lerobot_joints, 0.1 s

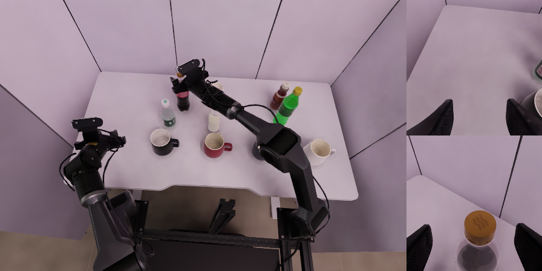R joints 45 130 -112 -39 15 39, 479 145 244, 73 55 -41, 60 -80 1, 75. L joints 34 37 -31 -25 44 32, 210 367 243, 73 15 -66, 19 -98 -1, 49. Camera -125 46 925, 46 0 -89, 5 -100 2
{"right_j1.pos": 44.9, "right_j2.pos": 129.8, "right_j3.pos": -111.5, "right_j4.pos": -39.1, "right_j5.pos": 14.5, "right_j6.pos": 38.9, "right_grip.pos": 75, "left_j1.pos": 33.9, "left_j2.pos": 36.9, "left_j3.pos": -31.4, "left_j4.pos": -24.7, "left_j5.pos": 43.8, "left_j6.pos": 31.5, "left_grip.pos": 50}

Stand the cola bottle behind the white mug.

{"right_j1.pos": 44.3, "right_j2.pos": 134.5, "right_j3.pos": -118.3, "right_j4.pos": -34.1, "right_j5.pos": 16.0, "right_j6.pos": 34.0, "right_grip.pos": 72, "left_j1.pos": 33.9, "left_j2.pos": 36.9, "left_j3.pos": -31.4, "left_j4.pos": -24.7, "left_j5.pos": 43.8, "left_j6.pos": 31.5, "left_grip.pos": 50}
